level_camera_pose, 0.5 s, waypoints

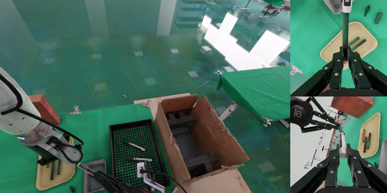R -133 570 92, -90 9 42, 23 92 30, 13. L -285 566 159, -11 99 5, -41 0 -91, 9. Camera 778, 6 75 65, 100 -7 0
R467642273410509542523592530013 L429642290489599505459500409009

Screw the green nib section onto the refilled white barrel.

R467642273409509542523592530000 L431641289489599505459500409000
